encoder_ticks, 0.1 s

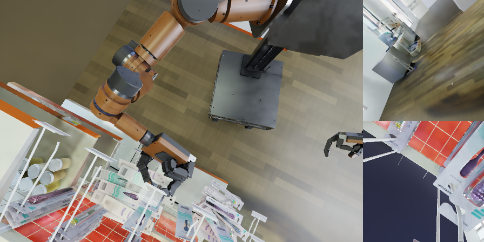R joints 147 -40 -74 -76 -90 -99 28, 791 -478 1032, 97 -18 17, -15 -98 -14, 13, tips -97 -81 141, -95 -108 136, -56 -106 134, -37 -90 44, -19 -109 35. L joints -64 -79 -145 114 -88 -113 -24, 468 447 663, 81 28 -52, 25 -96 -13, 85, tips -94 67 155, -128 156 153, -104 176 151, -37 91 42, -19 109 35. Torso joints 517. Base. Head -29 29. Camera 645 -430 1605, -18 -4 -98, -22 98 0
3717,1596,1206,1181,1018,918,2371,13,-97,-81,141,-95,-108,136,-56,-106,134,-37,-90,44,-19,-109,35,1324,1145,401,3350,1049,759,1776,85,-94,67,155,-128,156,153,-104,176,151,-37,91,42,-19,109,35,517,0,0,2048,1722,2374

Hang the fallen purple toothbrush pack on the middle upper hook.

3724,1596,1202,1190,1016,918,2365,10,-96,-81,141,-95,-109,136,-57,-107,134,-37,-91,43,-19,-109,34,1324,1145,401,3350,1049,759,1776,85,-94,67,155,-128,156,153,-104,176,151,-37,90,42,-18,109,35,517,0,0,2048,1723,2373
